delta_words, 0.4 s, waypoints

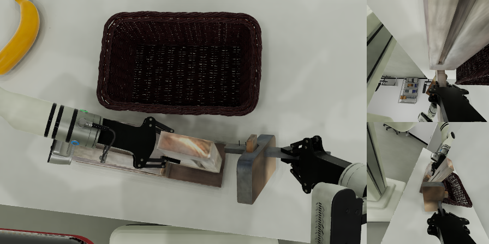R 47 732 98, -58 72 39, 2 -46 89, 9. L -147 740 112, 87 46 -21, 23 1 97, 28. Camera 850, -17 96 21, 99 17 0

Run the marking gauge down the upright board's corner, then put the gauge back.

R right 20 up 2 near 4 tipaway 13 ccw 4 tipright 11 close 9 L away 1 tipleft 1 close 28
